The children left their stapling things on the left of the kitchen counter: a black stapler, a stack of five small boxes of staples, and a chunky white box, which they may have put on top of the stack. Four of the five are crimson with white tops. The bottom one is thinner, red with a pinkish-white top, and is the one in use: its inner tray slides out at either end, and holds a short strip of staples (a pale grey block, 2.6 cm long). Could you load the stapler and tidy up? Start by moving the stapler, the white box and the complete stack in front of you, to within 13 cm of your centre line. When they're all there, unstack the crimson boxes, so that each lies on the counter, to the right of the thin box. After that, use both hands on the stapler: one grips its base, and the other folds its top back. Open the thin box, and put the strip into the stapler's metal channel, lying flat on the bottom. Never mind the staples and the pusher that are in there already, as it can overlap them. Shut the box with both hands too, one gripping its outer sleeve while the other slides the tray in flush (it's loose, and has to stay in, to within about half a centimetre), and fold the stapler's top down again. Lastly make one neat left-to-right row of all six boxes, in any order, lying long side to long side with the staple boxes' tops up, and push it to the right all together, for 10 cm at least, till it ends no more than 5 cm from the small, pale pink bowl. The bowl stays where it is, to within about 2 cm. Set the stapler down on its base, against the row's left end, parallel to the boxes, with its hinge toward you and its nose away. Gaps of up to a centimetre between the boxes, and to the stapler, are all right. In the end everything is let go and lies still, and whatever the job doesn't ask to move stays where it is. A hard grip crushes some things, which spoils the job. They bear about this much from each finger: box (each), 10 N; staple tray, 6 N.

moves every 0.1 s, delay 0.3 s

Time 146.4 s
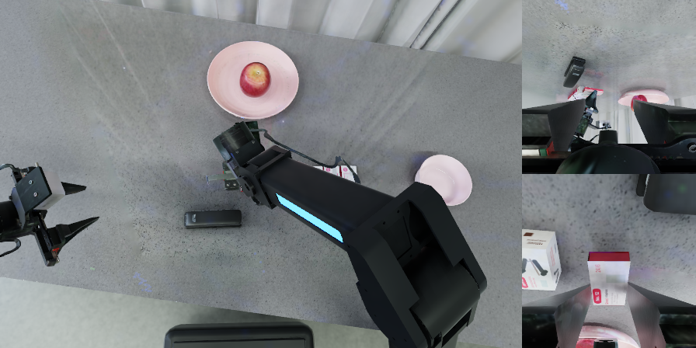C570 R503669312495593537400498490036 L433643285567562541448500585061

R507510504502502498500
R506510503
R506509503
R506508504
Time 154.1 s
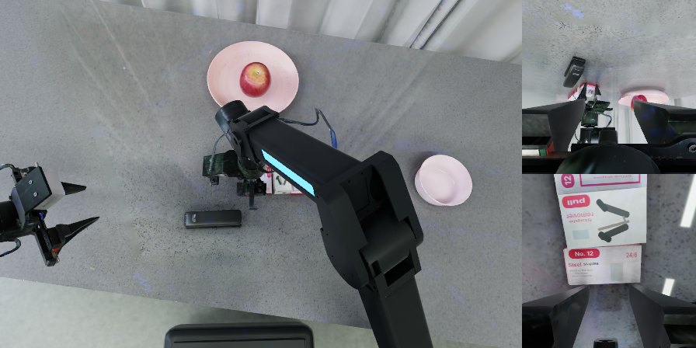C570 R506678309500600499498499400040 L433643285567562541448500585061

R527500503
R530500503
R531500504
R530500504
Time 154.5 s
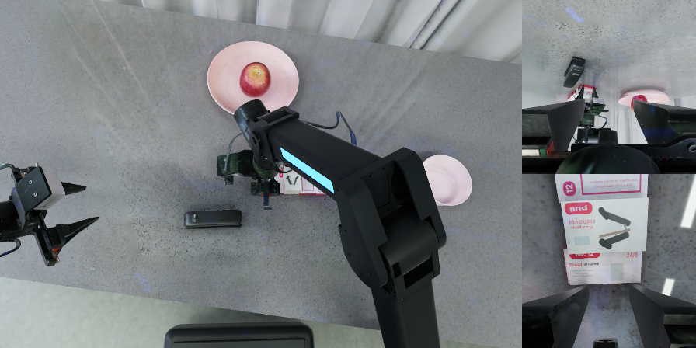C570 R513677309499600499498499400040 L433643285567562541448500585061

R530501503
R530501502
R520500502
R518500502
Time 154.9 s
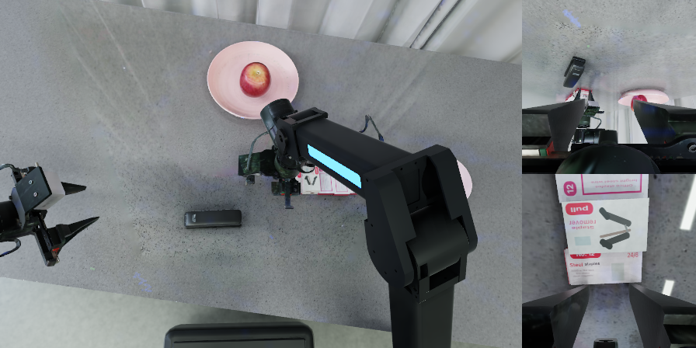C570 R524677309498600499498499400040 L433643285567562541448500585061

R517500501
R519500502
R516500502
R513500501
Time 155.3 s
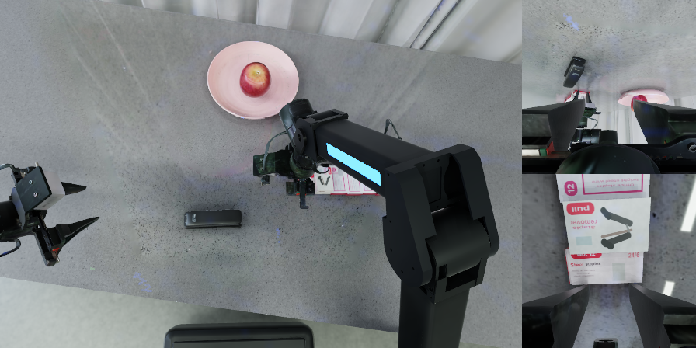C570 R531677310498600500498500400040 L433643285567562541448500585061

R512500501
R512500501
R512500501
R511500501
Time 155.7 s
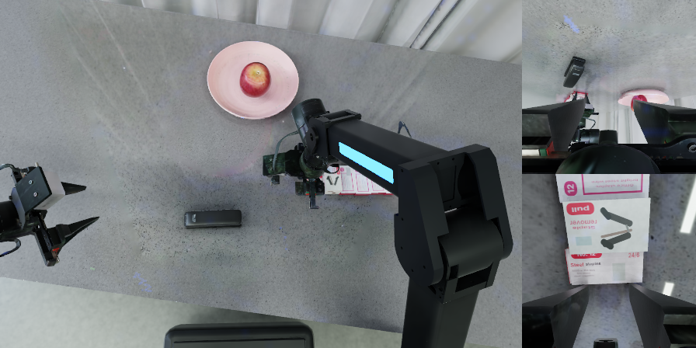C570 R535677310498600499498499400040 L433643285567562541448500585061

R511500501
R508500501
R505500500
R504500500
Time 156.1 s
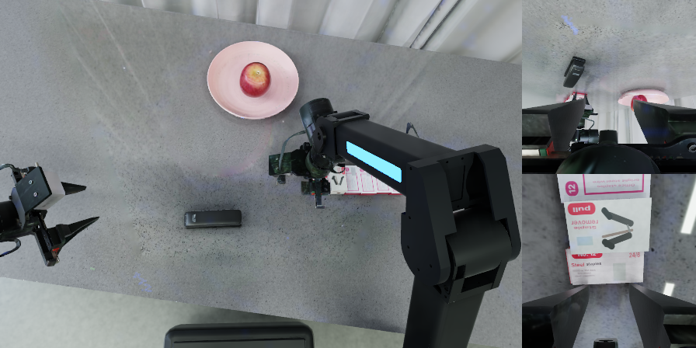C570 R538677310498600500498500400040 L433643285567562541448500585061

R504500500
R504500500
R504500500
R503500500
R502500500
hold
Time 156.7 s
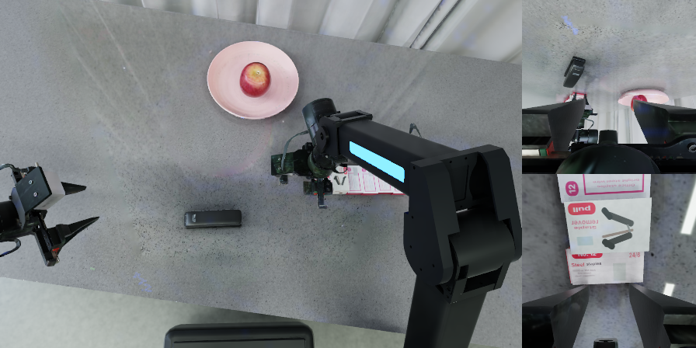C570 R539677310498600500498500400040 L433643285567562541448500585061

hold
hold
hold
R489491498
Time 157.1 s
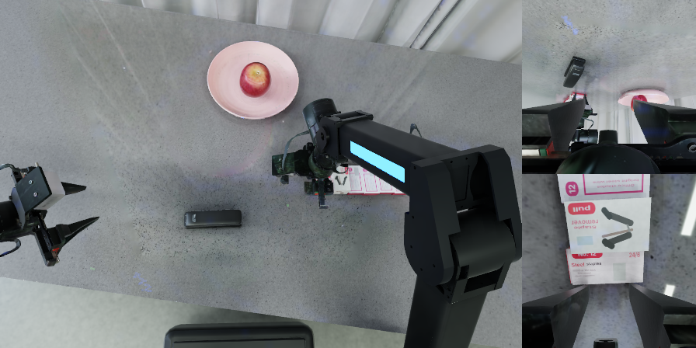C570 R540677310499600500498500400040 L433643285567562541448500585061

R478483496500500502500
R467482491500500506500
R462486486499499510500
R462490483498500511500
R472494488499500508500
R471493489499500509500
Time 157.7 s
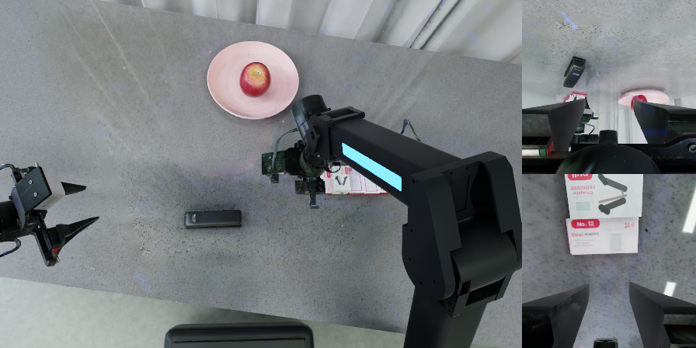C570 R532672308496600501499501400040 L433643285567562541448500585061

R467492488499500510500
R459490485499499512500
R469493489500500509500
R470494490500500509514
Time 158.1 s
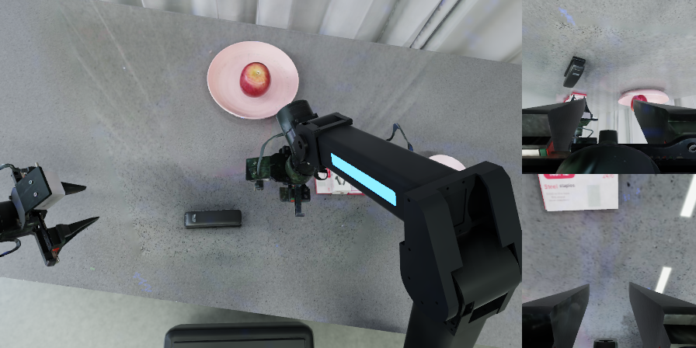C570 R522669304487599500500500400040 L433643285567562541448500585061

R466494488499500510514
R459493485499499512508
R470494489499500509500
R470495490499500509500
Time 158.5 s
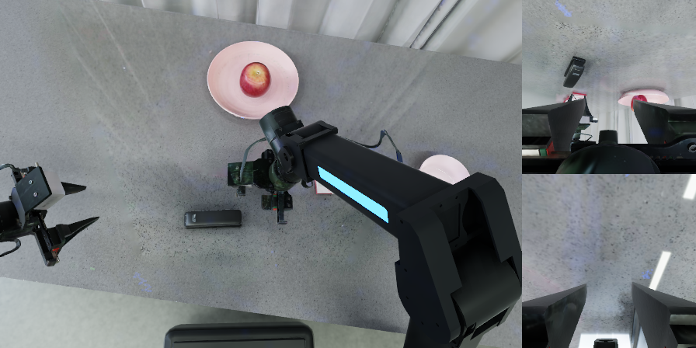C570 R511667299477597500501500400049 L433643285567562541448500585061

R465496488499500510500
R458496484499499512500
R469496489499500509500
R471497490499500510500
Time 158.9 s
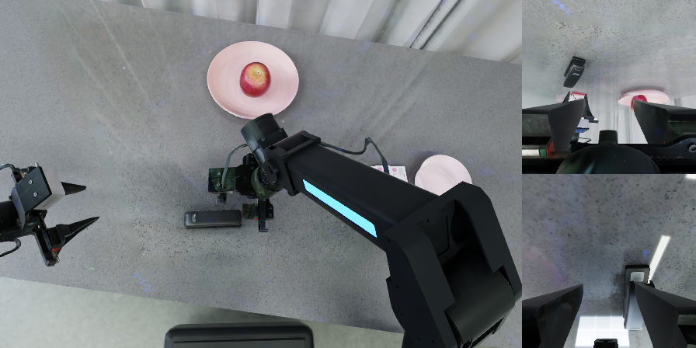C570 R500665295468595499501500400053 L433643285567562541448500585061

R470498490499500511500
R468498488499499511500
R472498490499499510500
R478499492499499508500
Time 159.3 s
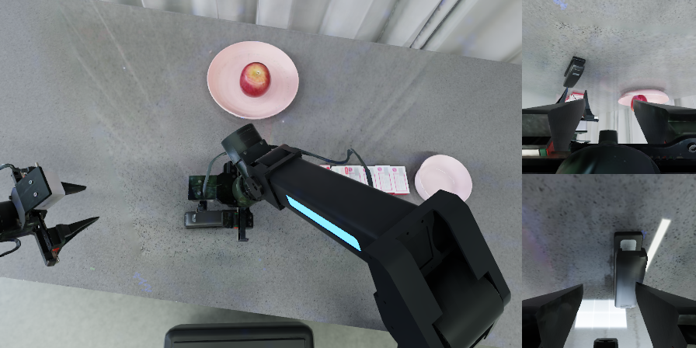C570 R490665291458591499502500400053 L433643285567562541448500585061

R481500493499499506500
R484501494499500504500
R486501495499500504500
R488501495499499503500
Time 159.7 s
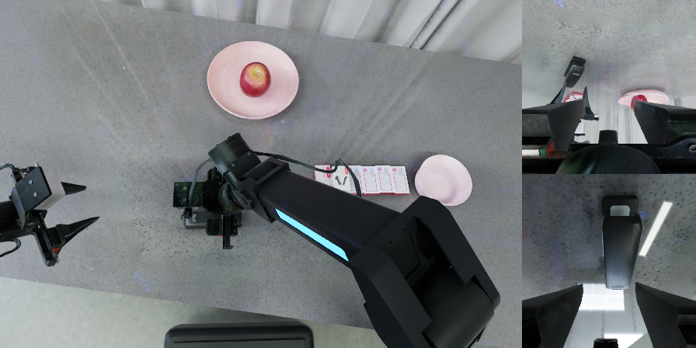C570 R481664289450587499503500400053 L433643285567562541448500585061

R488501495499499503500
R487501495499499503500
R487500496499500504500
R490499497500500504500
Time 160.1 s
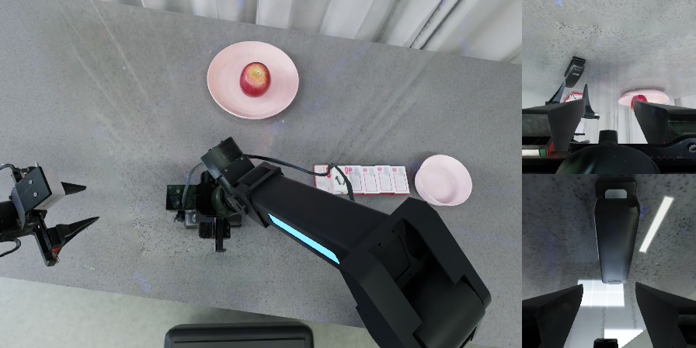C570 R478665287448586499503500400053 L433643285567562541448500585061

R493499498500499503500
R495500498
R495499498
R495499499
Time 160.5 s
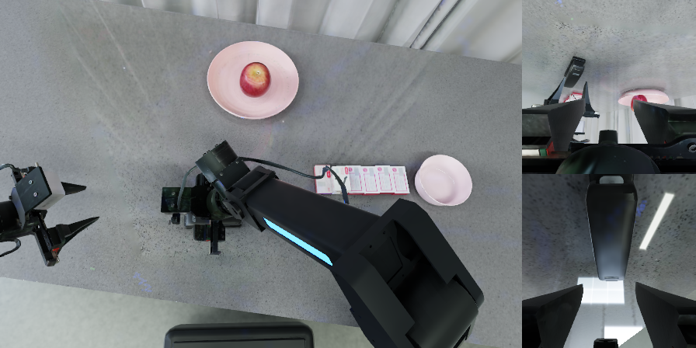C570 R476665286447585499502500400053 L433643285567562541448500585061

R495499498
R496499499
R497499499
R499500500
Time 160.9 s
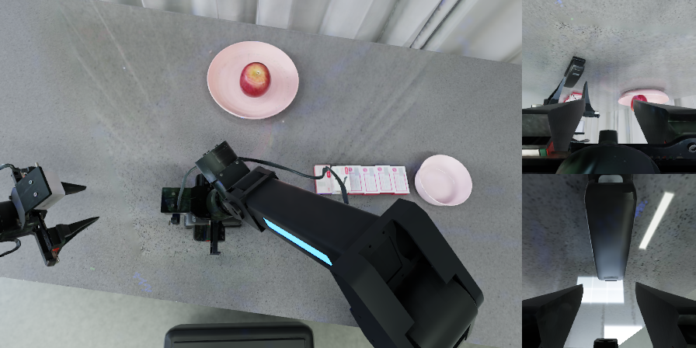C570 R475665286446584499503500400053 L433643285567562541448500585061

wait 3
R498511500
R496521500500501500500
R496524500499501500495
R497520501500501500495
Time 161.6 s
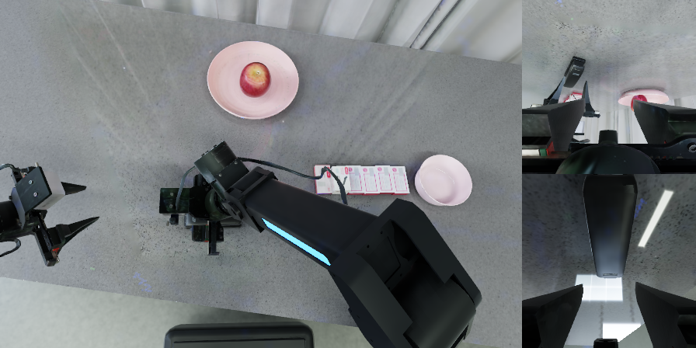C570 R474666286445584498503500400053 L433643285567562541448500585061

R497516501500501500494
R497514501
R498508501
R499503501
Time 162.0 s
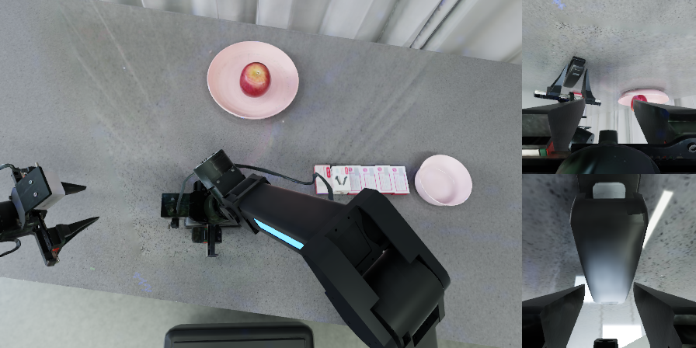C570 R473674286445584498503499400048 L433643285567562541448500585061

hold
R500501501500501499494
R501501501500501499494
R501501500500501499489
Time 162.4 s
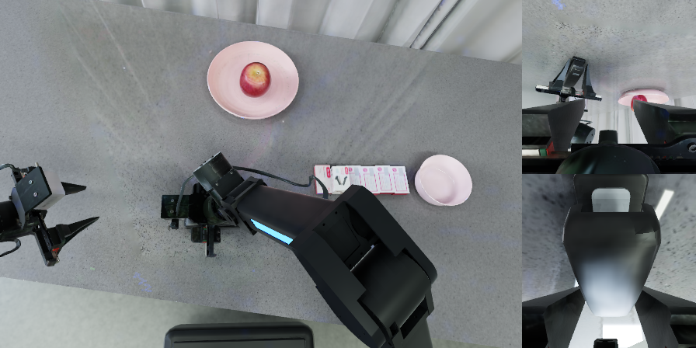C570 R472677286445583498503500400046 L433643285567562541448500585061

R502501500500501499489
R502501500500501499489
R501501501500501499490
R501501501500501499494
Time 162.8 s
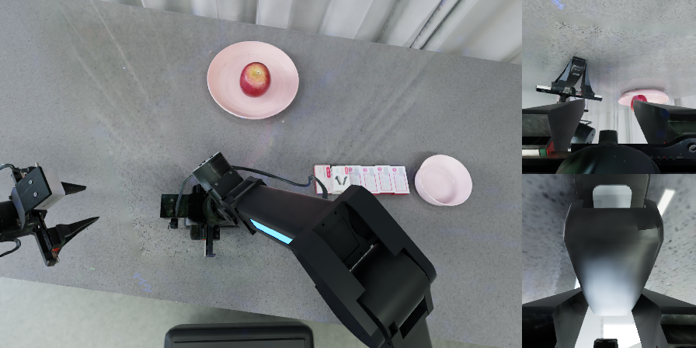C570 R472677286445583498503500400035 L433643285567562541448500585061

R502501500500500499494
R502495500501500500494
R502489500501500500504
R500485500
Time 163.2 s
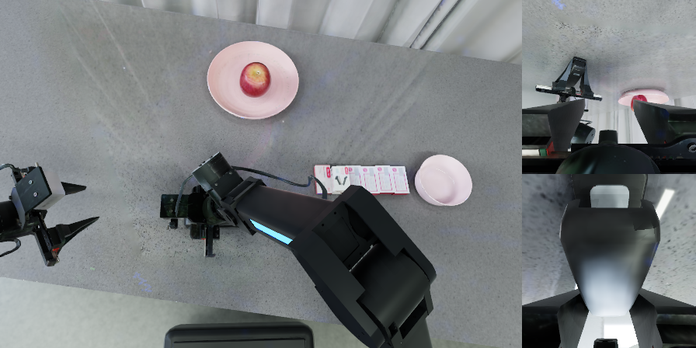C570 R472677286445583498502499400033 L433643285567562541448500585061

R496481501
R496486501
R496491501
R496494501
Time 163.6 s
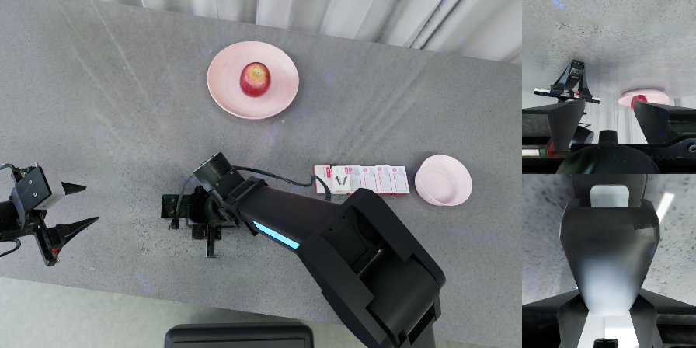C570 R474675286447585499502500400033 L433643285567562541448500585061

R495494501
R495494501
R496495501
R497496500
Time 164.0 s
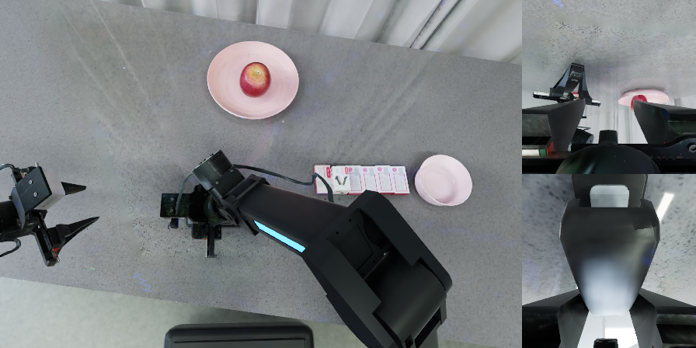C570 R474673286447585499502500400033 L433643285567562541448500585061

R497497500
R498498500
hold
hold
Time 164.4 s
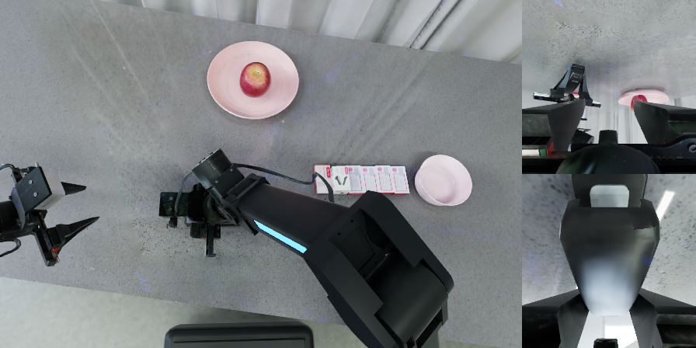C570 R473672286446584499502500400033 L433643285567562541448500585061

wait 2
R506500501500495499500
R513501502500491499500
R523502503499485499500
R530503502499481499500
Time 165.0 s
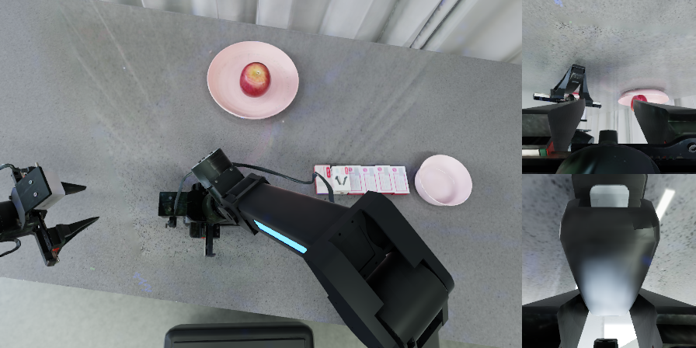C570 R473672286445584498503500400033 L433643285567562541448500585061

R532503501499479499500
R532505498498478498500
R531504497498477498500
R532504496498477498500
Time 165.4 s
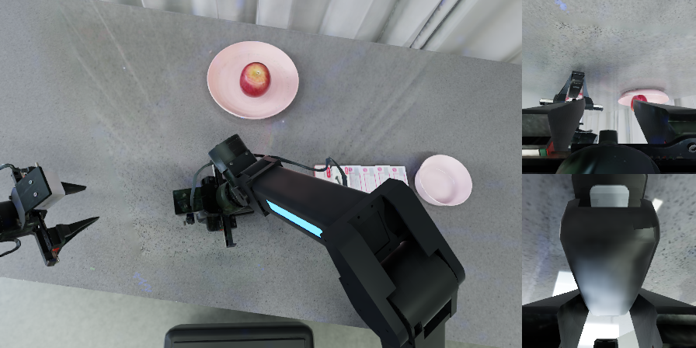C570 R481671288446583489522501402033 L433643285567562541448500585061

R533504496498478499500
R533503496497478499500
R533503495496478499500
R533502495496477498500
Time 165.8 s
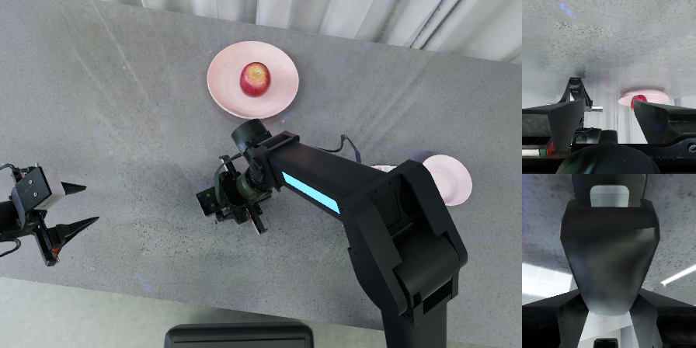C570 R491671290452584476547502412033 L433643285567562541448500585061

R534503495497477497500
R536503494497477497500
R536502494496478497500
R537502494496478497500
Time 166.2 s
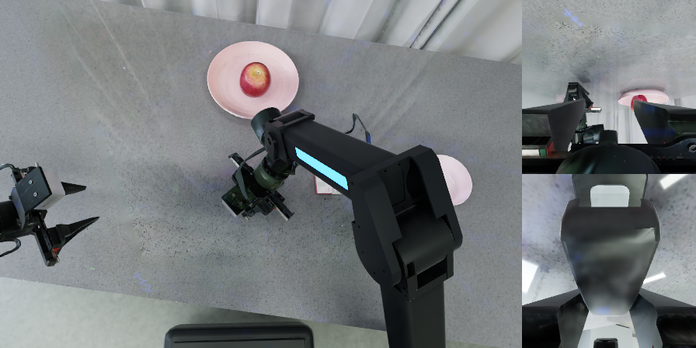C570 R502671292459584464569503428033 L433643285567562541448500585061

R536501494496478497500
R536501494496477496500
R537501494495477496500
R537500493495477496500
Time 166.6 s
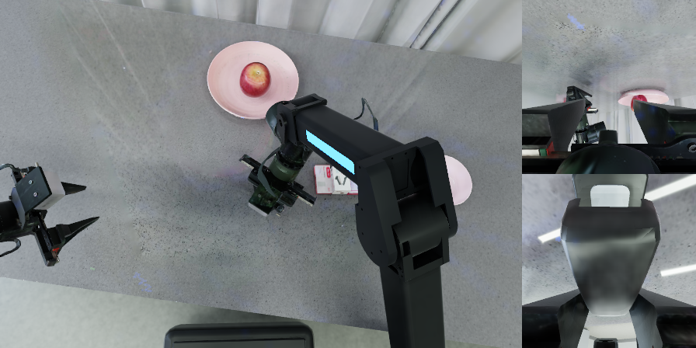C570 R513672293471585456586503449033 L433643285567562541448500585061

R538499493495478497500
R535499493495479497500
R526499492495485496500
R522501491495486496500
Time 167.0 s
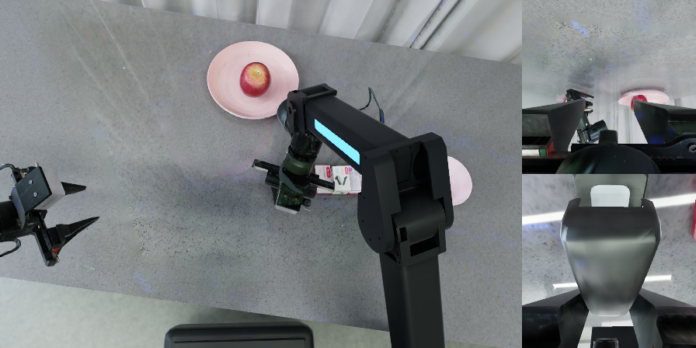C570 R525672295485586451597503474033 L433643285567562541448500585061

R521502492494486497500
R521503492494487496500
R518504491495492496500
R514504490495496496500
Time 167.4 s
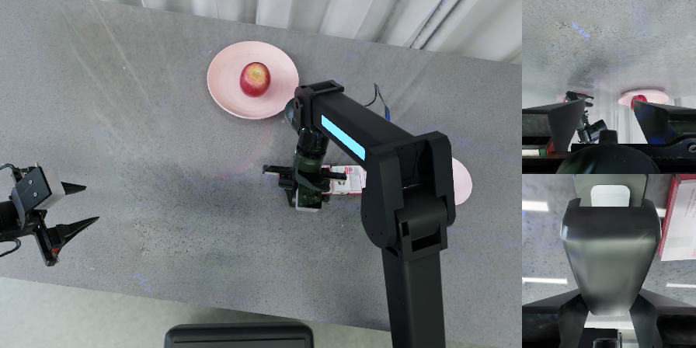C570 R532673296495586449600502494033 L433643285567562541448500585061

R512505491495499497500
R513506491495499497500
R513506491495499496500
R512506491495499496500
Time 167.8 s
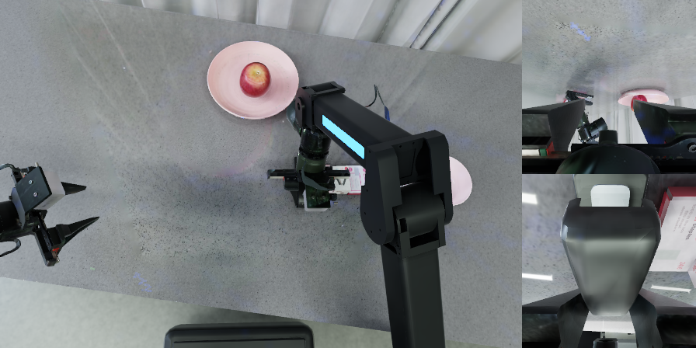C570 R535674296499586449600502502033 L433643285567562541448500585061

R510504491495499497500
R509501491495499497500
R508500490495499496500
R508500490495499496500
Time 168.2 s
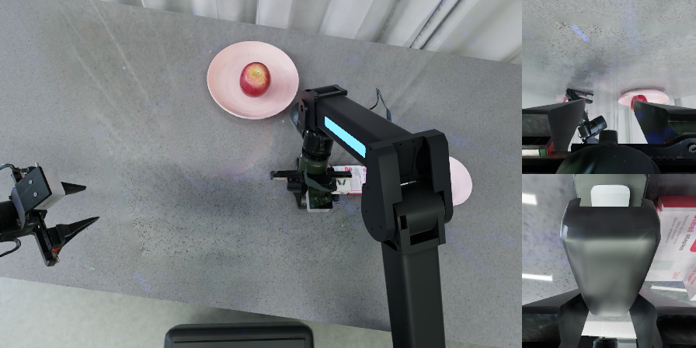C570 R537677296499586449600502502033 L433643285567562541448500585061

R508500490495499496500
R508500490495499496500
R506500492496499497500
R504500495498500498500
R503500497
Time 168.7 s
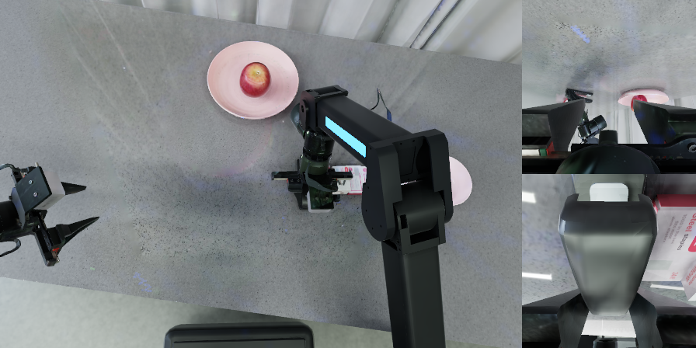C570 R538677296500585447600501502033 L433643285567562541448500585061

R502500498
hold
hold
R501500500500500500514
